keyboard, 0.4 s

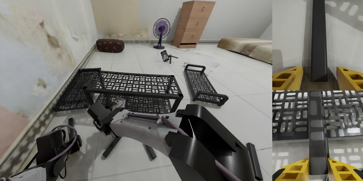R -78 443 294, 9 68 73, 99 1 -14, 22. L -335 525 176, -34 73 59, 86 0 51, 46. Camera 547, 2 65 76, 100 -3 0

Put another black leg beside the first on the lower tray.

R> f3 w1 x22 L> f3 w1 x1
